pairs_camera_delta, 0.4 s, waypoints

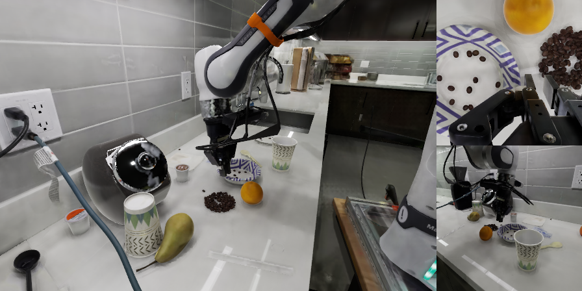R 21 77 668, 14 96 24, -61 27 -74, 19. Camera 404, 2 -92 -40

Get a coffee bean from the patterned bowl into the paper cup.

position x=+41 y=-27 z=+78 rotation rx=+6.8 ry=-9.6 rz=+2.9 grip=+1
